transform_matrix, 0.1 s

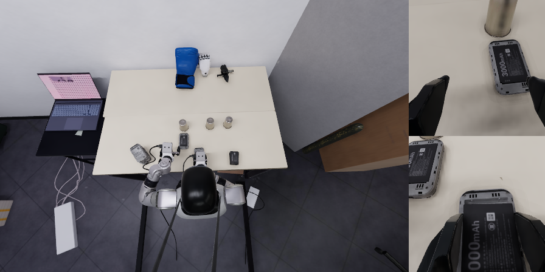R 248 4 33, 83 4 -56, -1 -100 -8, 48. L 286 161 99, 81 -11 -58, -13 -99 0, 73. Camera 0 -15 1006, 35 -2 -94, -6 -100 0
right matrix: 0.560 -0.005 0.828 0.248 -0.068 -0.997 0.039 0.004 0.825 -0.078 -0.559 0.033; gripper: 0.048
left matrix: 0.573 -0.133 0.809 0.286 -0.078 -0.991 -0.108 0.161 0.816 -0.001 -0.578 0.099; gripper: 0.073

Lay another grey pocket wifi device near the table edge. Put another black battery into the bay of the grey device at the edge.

right matrix: 0.556 0.003 0.831 0.248 -0.067 -0.997 0.048 0.006 0.829 -0.082 -0.554 0.035; gripper: 0.037
left matrix: 0.572 -0.134 0.809 0.286 -0.079 -0.991 -0.108 0.161 0.816 -0.002 -0.578 0.099
